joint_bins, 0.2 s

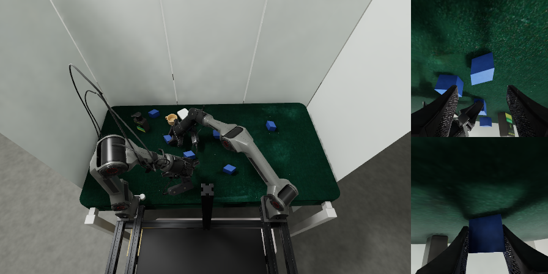R joints 42 156 -129 43 54 98, 358 176 25, -12 64 -76, -98 -20 -1, 38. L joints -75 97 -43 33 49 60, 154 103 88, 39 16 -91, -38 92 -1, 61. Camera -242 -12 941, 56 0 -83, 0 -100 0

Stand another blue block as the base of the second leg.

128 125 126 125 131 132 67 128 128 128 128 128 128 154
